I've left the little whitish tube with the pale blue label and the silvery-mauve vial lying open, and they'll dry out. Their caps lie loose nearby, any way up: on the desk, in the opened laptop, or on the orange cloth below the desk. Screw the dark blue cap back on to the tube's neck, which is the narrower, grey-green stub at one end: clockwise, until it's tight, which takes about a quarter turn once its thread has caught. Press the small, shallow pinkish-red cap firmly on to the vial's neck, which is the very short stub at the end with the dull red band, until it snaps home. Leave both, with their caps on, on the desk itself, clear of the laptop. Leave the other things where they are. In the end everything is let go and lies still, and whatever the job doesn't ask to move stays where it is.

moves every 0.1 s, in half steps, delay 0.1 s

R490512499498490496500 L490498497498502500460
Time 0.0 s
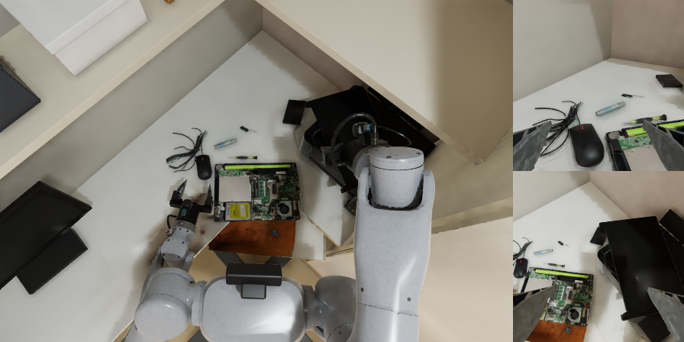C572 R549675320495582557599497512082e538627206 L447770324516526595599500484083e413741189

R480526498495478493500 L481498494498502500460
R456552495491456489500 L459496485496504504470
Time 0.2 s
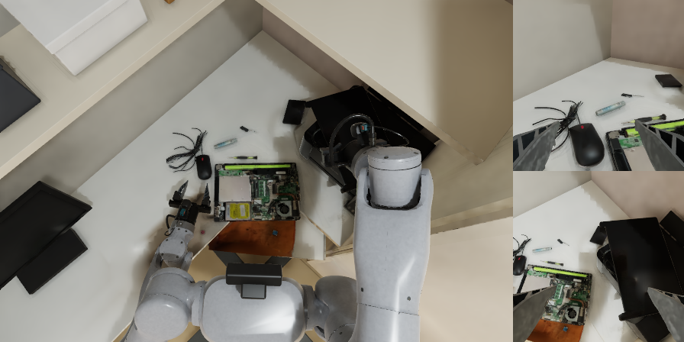C572 R548676319495583556599495516082e539627206 L446770324517527595599500483059e413740188

R440574493488440482500e545492525 L444494477492508503489
R425590487486426482500e547490542 L429494472491510505500
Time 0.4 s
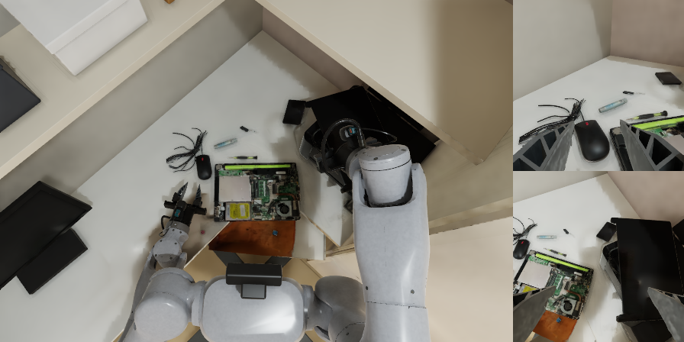C572 R543682319491585552593489534082e545626208 L442770322519529594598499481040e411736187

R423600487484420480500 L423494469489510505500
R419604485484418484500 L419498468487510507500
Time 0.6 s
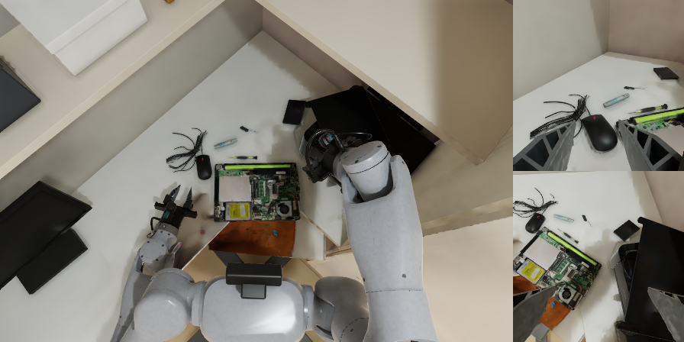C572 R536691318484588545579483560082e549625212 L435769319523532592597499476038e408731184

R419604483486418486500 L419500466487510507500
R421604483487420488500 L420502462487508507500
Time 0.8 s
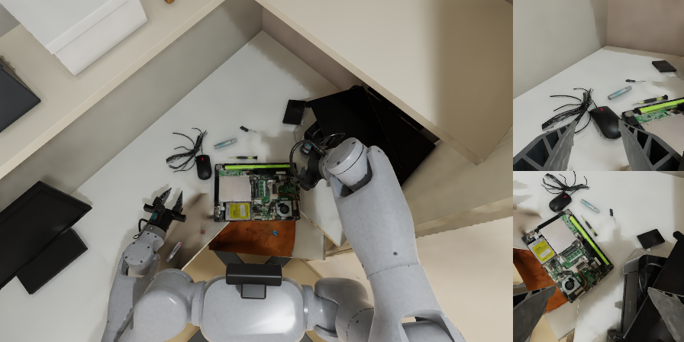C572 R528701317478591535555482581082e554624220 L428768316526536589596499472038e405725182

R422604481489420489500 L420502460485508506500
R424604479493418491500 L422506459483510506500
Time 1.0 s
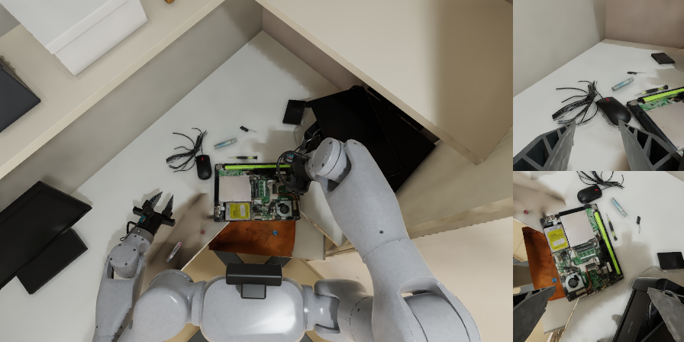C572 R520711316474593526527482594082e556624229 L420768312529541587595499469038e404720181

R424604479495418493500 L423506457485512508500
R426604481496422498500 L429512451483512508500e503488494
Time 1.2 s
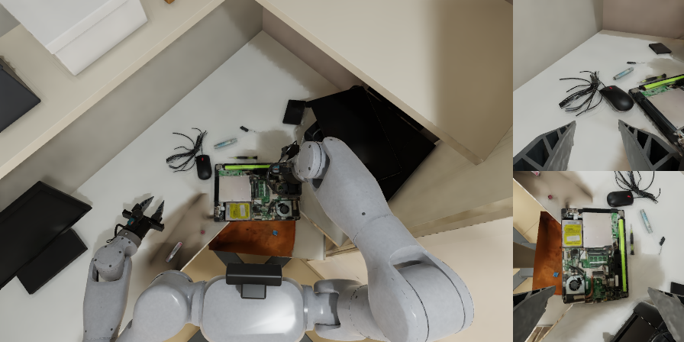C572 R512721314470594516496482598082e555625240 L413768307532546583593499464038e403717180

R426604481498422498500 L434514448481510508500e507500495
R426604479500422500500 L442516447481508508500
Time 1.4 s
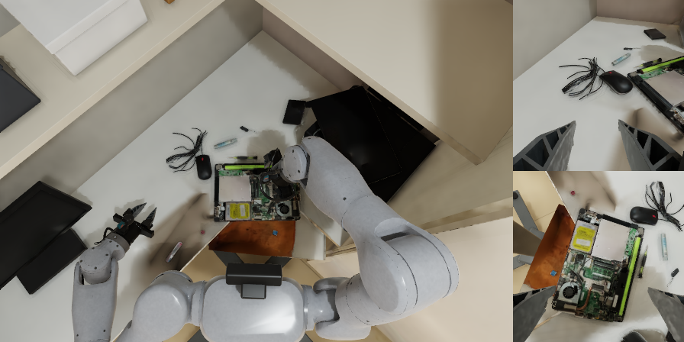C572 R505731313468594507467482593082e553627250 L406770302535553577591499459038e403715180

R424604479502422504500 L450524442479510510500
R426604477505424509500 L473536434477512509500e507494493
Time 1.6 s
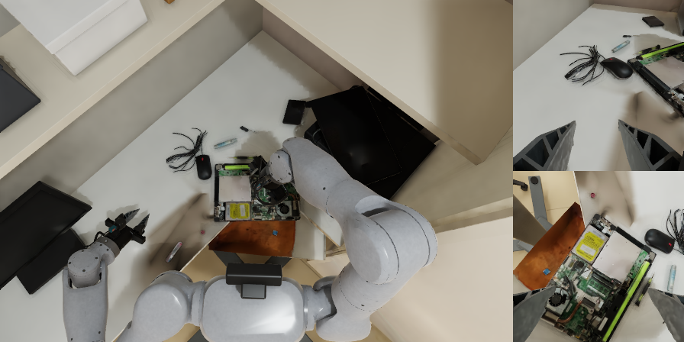C572 R497741311466594499442480579082e549631261 L401772296536559572590498456038e403714179

R426604475507424511500 L490542434477512509500e518508488
R431602474507428513500 L509540443483508510500
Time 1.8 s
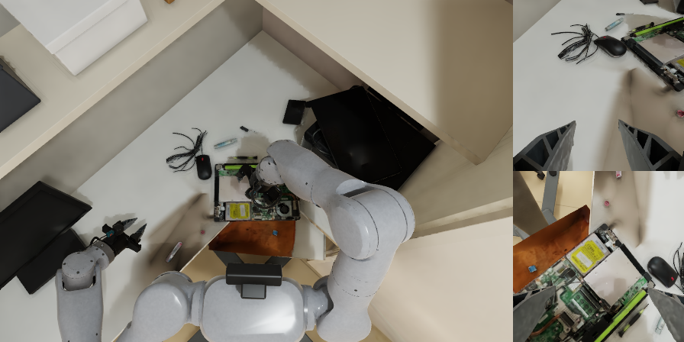C572 R490751310464593493423474558082e544636270 L399776289538567564587498451038e403712178

R430598476506432517500 L523542444483506510500
R434592476506436519500 L543546445483506508500e535508478
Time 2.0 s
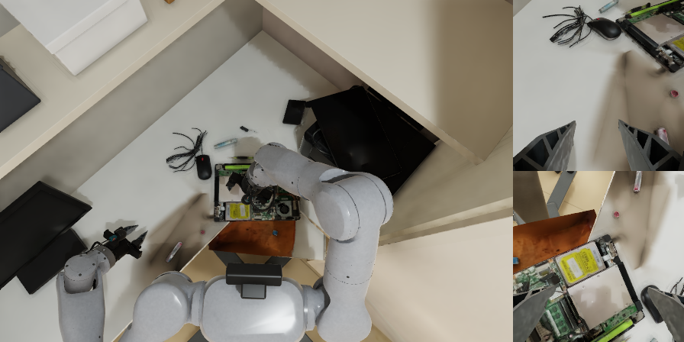C572 R483761308462592487412468534082e540643278 L400781283536572559586498449038e405712177

R434588476508440521500 L548546449485506508500e545520477
R437584474507446523500 L559540463491506507500
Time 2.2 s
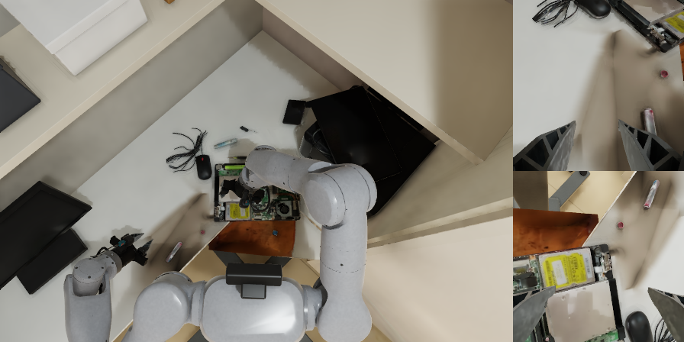C572 R476770307459589481409461511082e537652285 L404786277534578553585498447038e408712174

R439582475507448525500 L561542465491506507500
R446574478505452525500 L561540465491504505500e545516481
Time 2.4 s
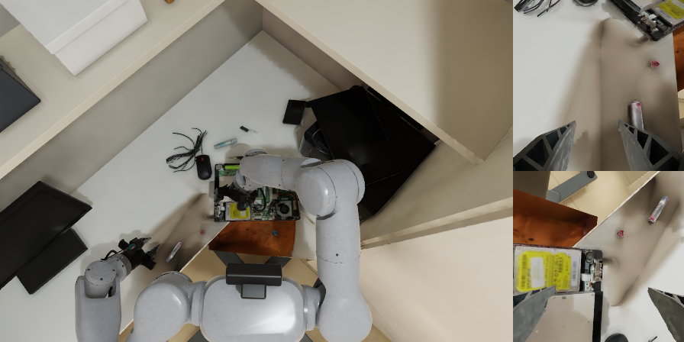C572 R470778305456587476412453490082e535660290 L409790273533581549584500445038e412713172

R450568478505458523500 L556534468491502505500e552524482
R462550483504472517500 L544520485
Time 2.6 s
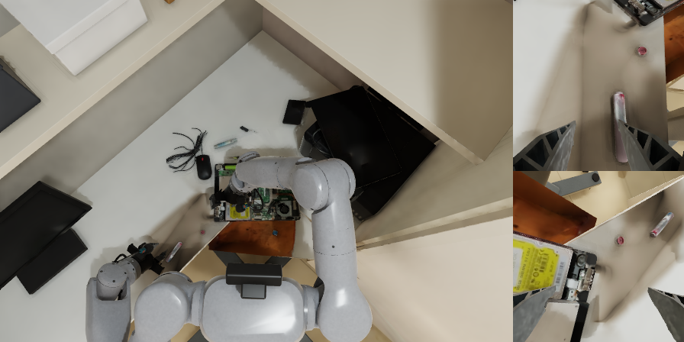C572 R465785304454584471420446473082e533669294 L415795269531584545583500444038e416714170

R473532487501484510500 L531512492500502502500
R487514494501492506500 L515508496
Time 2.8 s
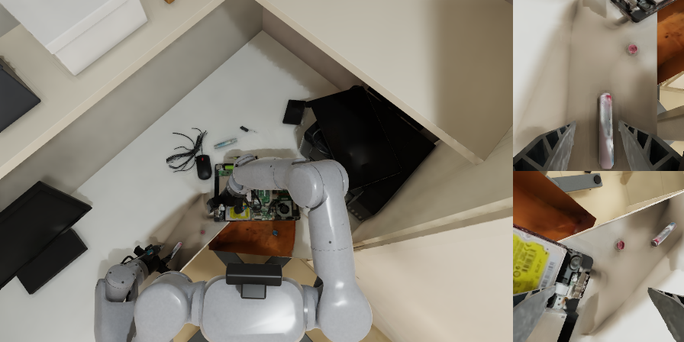C572 R462790302452582468426443466082e532675296 L419797268530584545583500444038e419715169

R493506495 L506502499e514512498
R496502498 Le514514500
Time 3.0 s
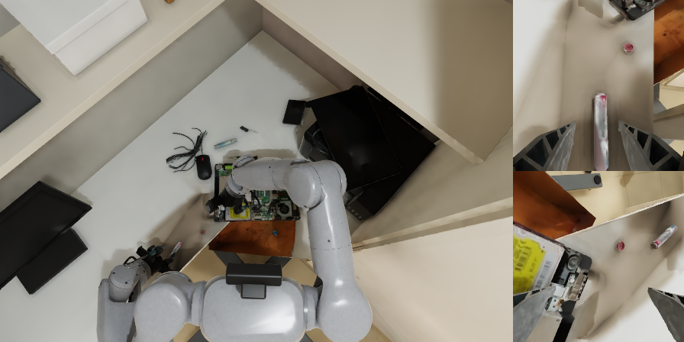C572 R461791302452581467427442464082e532677297 L420797267530584544582500443038e420715169

L500498504
hold
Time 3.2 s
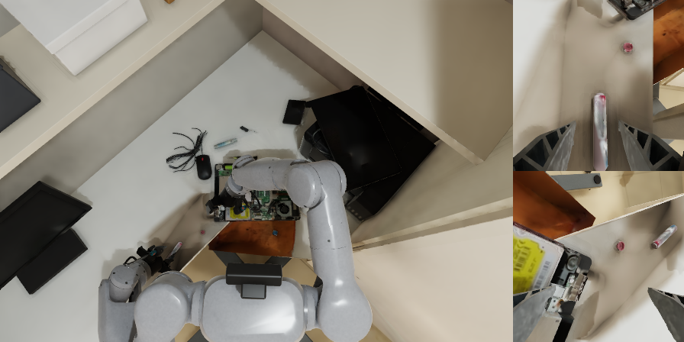C572 R461791302451581467427442464082e532677297 L420797267530584544582500443038e421716169

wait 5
L500508498
L502516498498500500500
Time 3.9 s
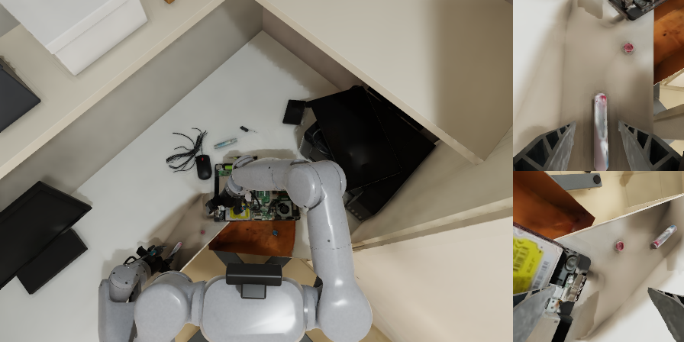C572 R460791302451581467427441464082e532677297 L420797267530584545582500443038e422717169

L504528498
L506536501498500502500e513532508
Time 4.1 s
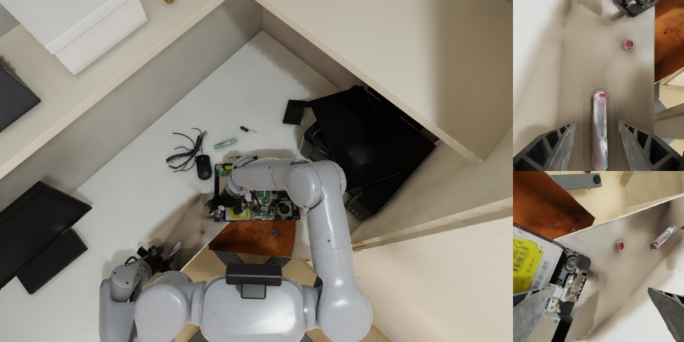C572 R460791302451581467427441464082e532677297 L420799267530585544583500444038e422718169

L508538503e517536508
L511534509
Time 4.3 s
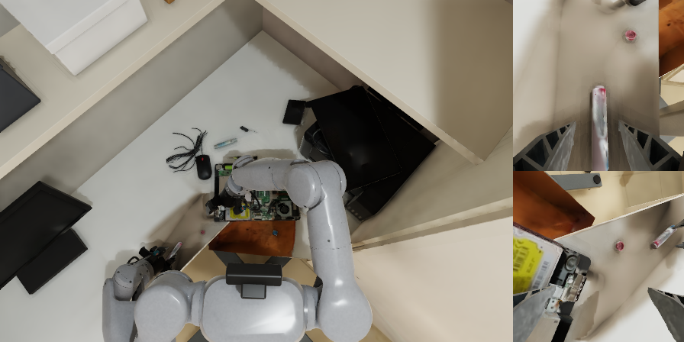C572 R460791302451581467427441464082e532677297 L420803267529585543582501443038e423720170

L505526505
L504516502
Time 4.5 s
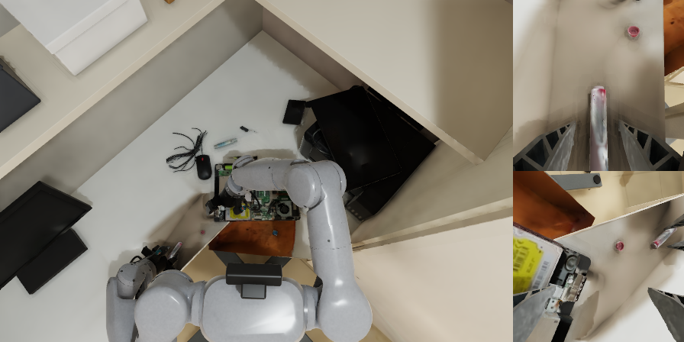C572 R460791302451581467427441464082e532677297 L421806268529585543583500444038e423723171

L502508502500500500462
L502504502500500500462
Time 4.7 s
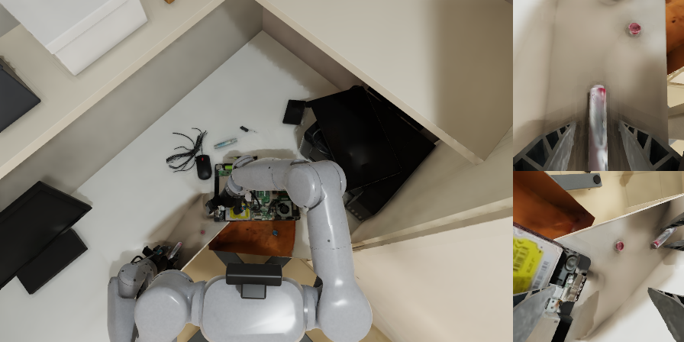C572 R460791302451581467427441464082e532677297 L422808268529585543583500444031e423724171

L500502500500500500478
L500502500500500500486
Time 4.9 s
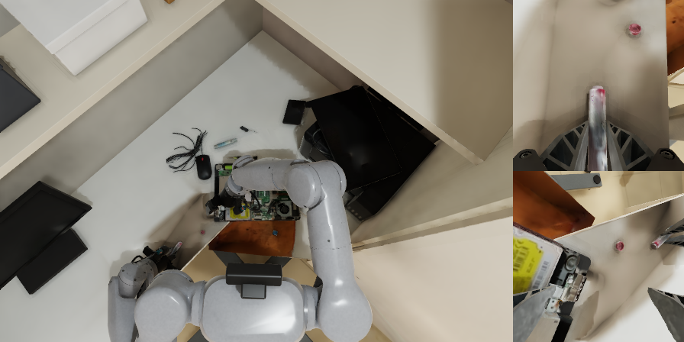C572 R460791302451581467427441464082e532677297 L422808268529585544583500444015e423724171

L498488496500500500486e510502497
L497476494500500500486e515496494
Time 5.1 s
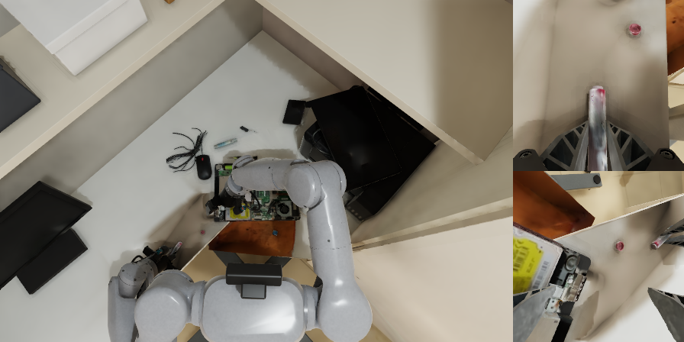C572 R460791302451581467427441464082e532677297 L422808268530585543583500444015e424724171

L496462498505512507490
L500458496509522511490
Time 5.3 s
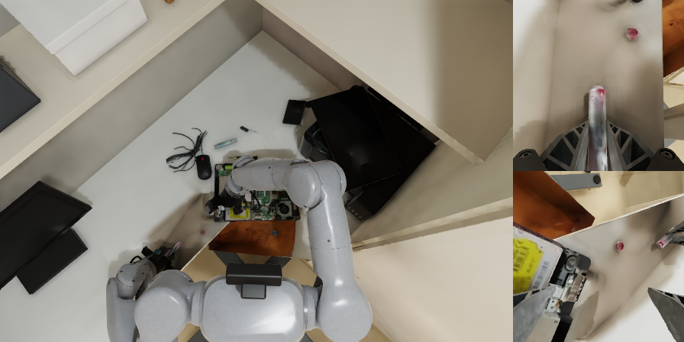C572 R460791302451581467427441464082e532677297 L421804268530585544582501442015e425723170

L510470503520542520490
L517482512527558529490e498486496
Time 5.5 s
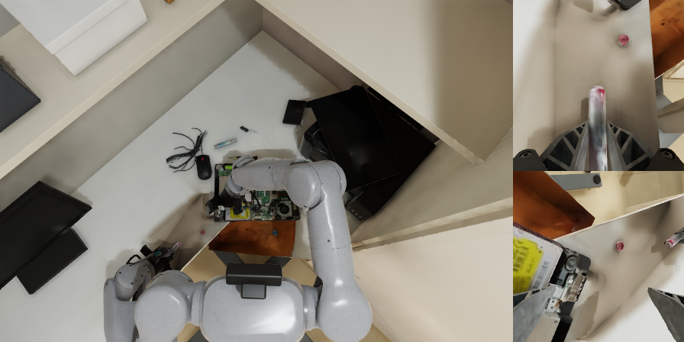C572 R460791302451581467427441464082e532677297 L421800268530584545574509434015e424720169

L526494515530564534490e500494498
L531498524536566534490
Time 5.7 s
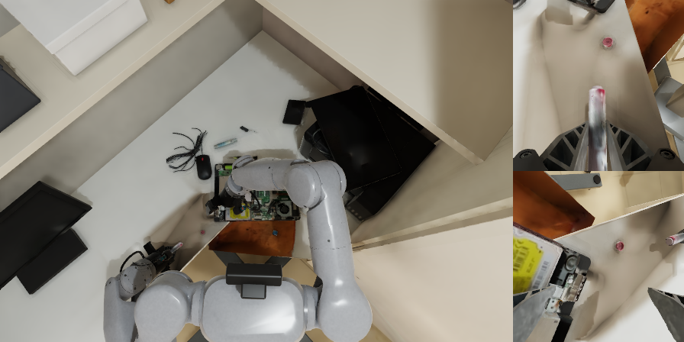C572 R460791302451581467427441464082e532677297 L423799270530583547555526420015e424719169

L532498520536566534490
L530498518536564536490
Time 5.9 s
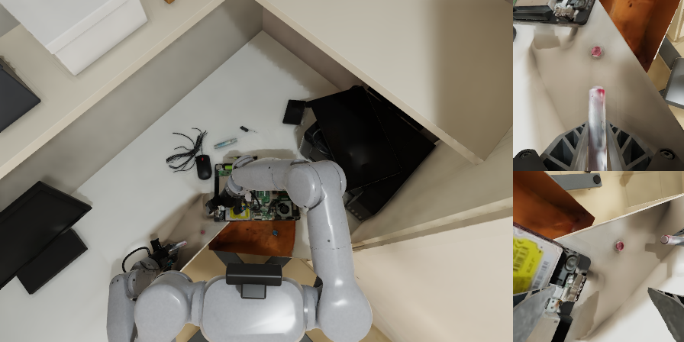C572 R460791302451581467427441464082e532677297 L425799272530580552529544415015e423718169

L530496516534560536490e523510497
L531494514533556532490e533518496
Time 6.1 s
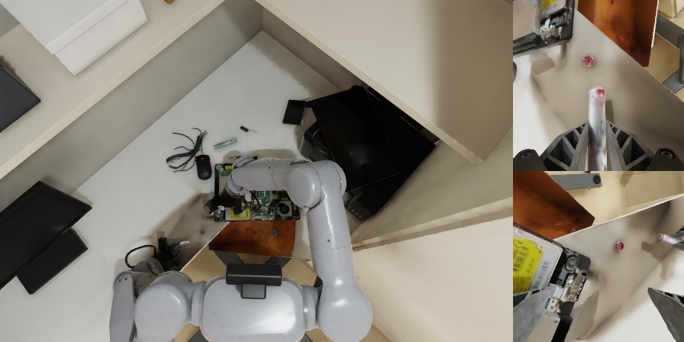C572 R460791302451581467427441464082e532677297 L428799274532578555500557418015e423717169

L524490519535546530490
L520494514533544530490
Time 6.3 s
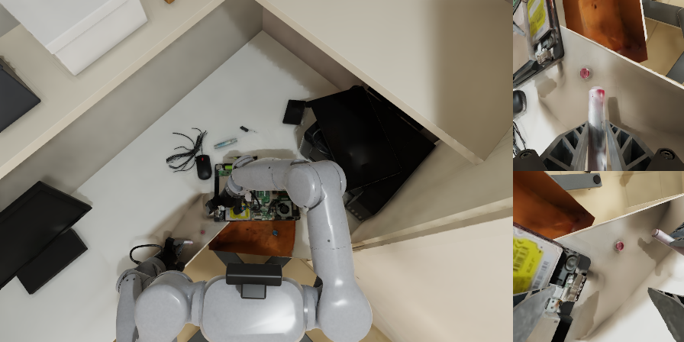C572 R460791302451581467427441464082e532677297 L431798276533574558477566429015e426719168

L523494511531544530490
L521494509529542530490
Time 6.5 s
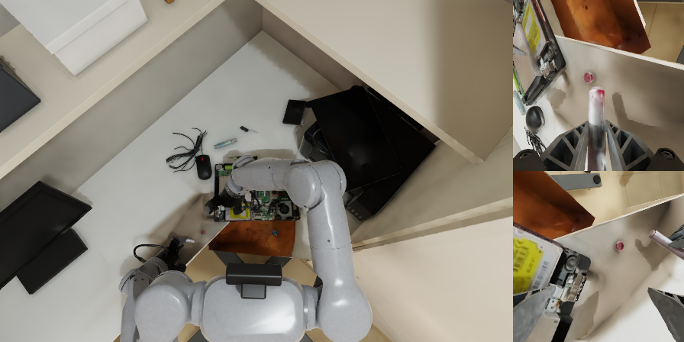C572 R460791302451581467427441464082e532677297 L432797278534571562457570443015e426719168

L523492507531544532490
L523490507534546536490e478484501
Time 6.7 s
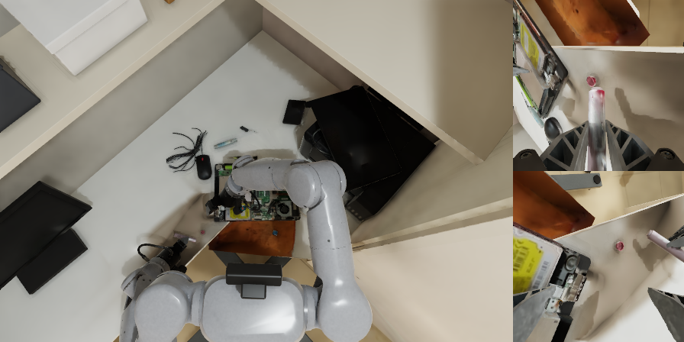C572 R460791302451581467427441464082e532677297 L434796280536567565441570460015e425718168

L528488505536550540490e475484503
L525486509539550543490
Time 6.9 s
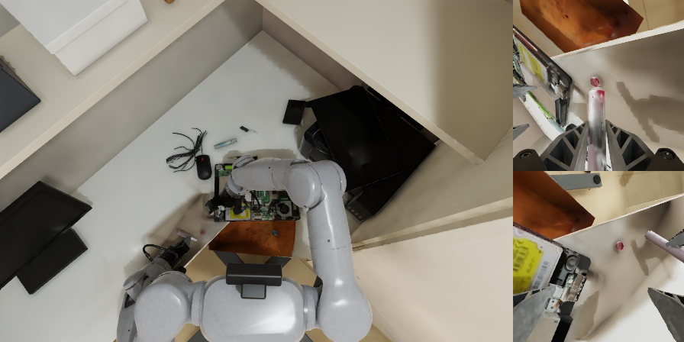C572 R460791302451581467427441464082e532677297 L437794281538564567425563482015e422716169

L527484509541552547490
L529482507541554549490
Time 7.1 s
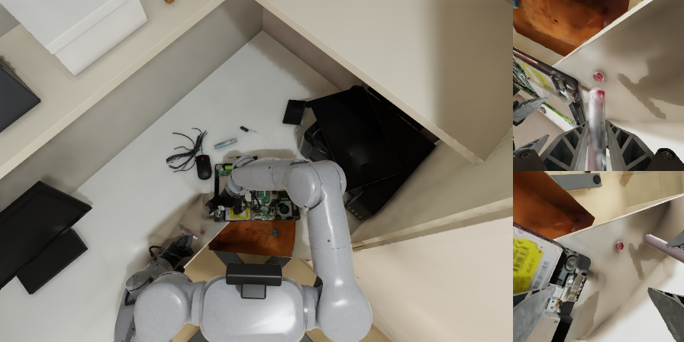C572 R460791302451581467427441464082e532677297 L439792283540560570413550507015e418714170

L530484505539550547490e483494506
L526488505539546547490e496502504
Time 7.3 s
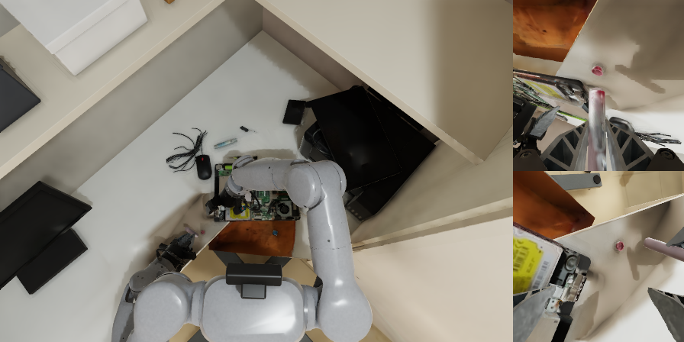C572 R460791302451581467427441464082e532677297 L442790284542557571410529531015e415712171

L517500508530530534490
L514516504518520520490
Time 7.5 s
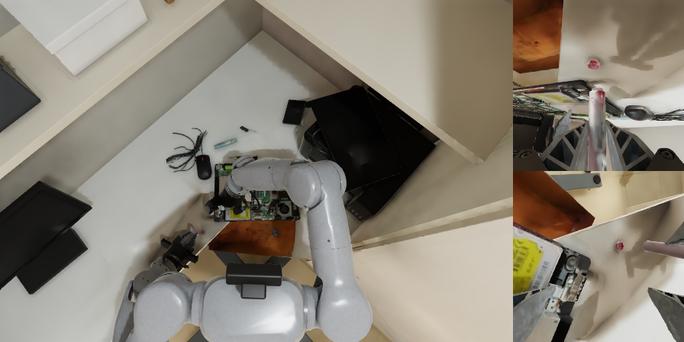C572 R460791302451581467427441464082e532677297 L444789285544554572412509547015e414713171

L508522501509510511490
L502522500
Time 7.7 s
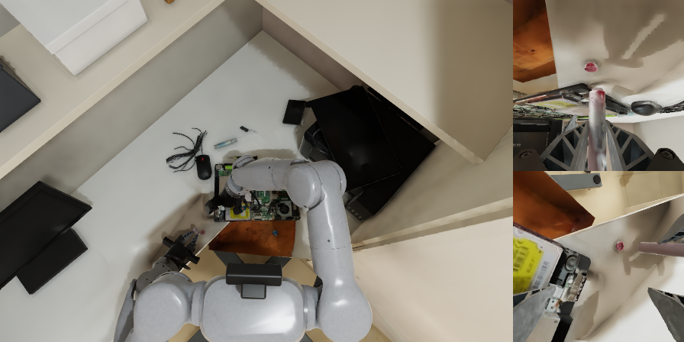C572 R460791302451581467427441464082e532677297 L445791285545553572415501553015e413714172

L500512500
L500504500
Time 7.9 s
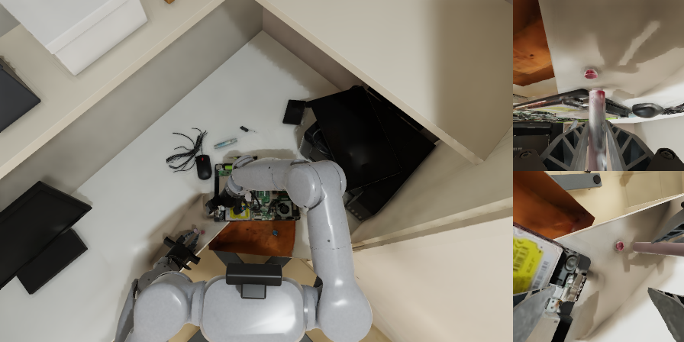C572 R460791302451581467427441464082e532677297 L445793285545553572415500553015e413715173

hold
hold
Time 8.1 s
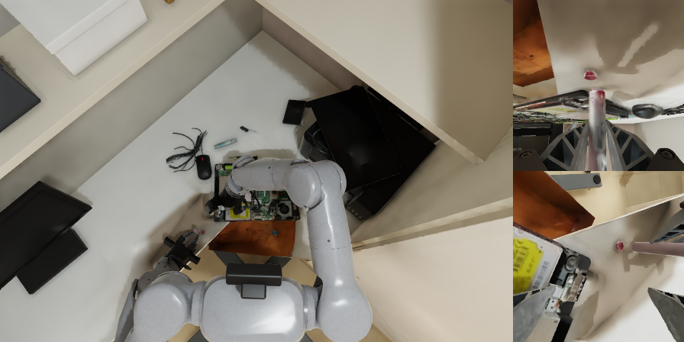C572 R460791301451581467427441464082e532677297 L445793285545553572415500553015e413716173

L504504502
L507506505
L511508505
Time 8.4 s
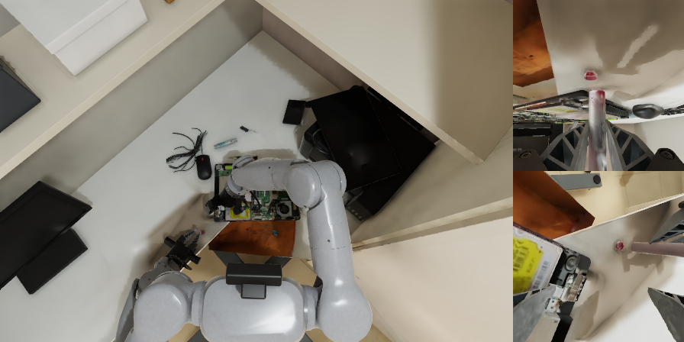C572 R460791302451581467427441464082e532677297 L446793285545553572415500553015e413716173

L513512506
L509514505e476504515
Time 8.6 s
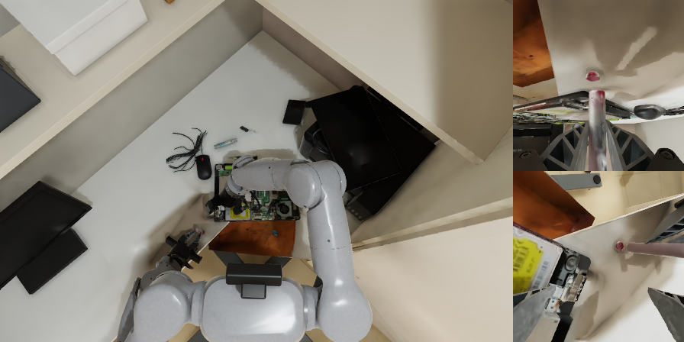C572 R460791301451581467427441464082e532677297 L447794286545553572415499553015e413717173

L506516503e470500519
L504516498
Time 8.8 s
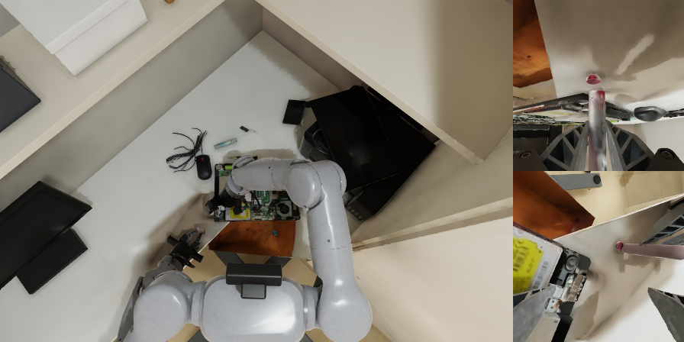C572 R460791301451581467427441464082e532677297 L447796287544553573415499553015e411718175

L502516498
L500516500
